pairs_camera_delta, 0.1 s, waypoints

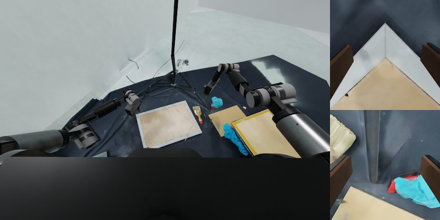R 372 -133 1003, -1 51 86, 64 -66 40, 58. L -252 28 998, 0 51 86, 44 -77 45, 57. Base. Camera 929, 0 -51 -86

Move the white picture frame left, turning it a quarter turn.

R: position x=-3 y=+1 z=-2 rotation rx=+0.9 ry=-0.2 rz=-3.1 grip=+1 | L: position x=+0 y=+0 z=+0 rotation rx=+0.0 ry=+0.0 rz=+0.1 grip=+1 | base forward=+0 left=+0 turn_left=+0.0
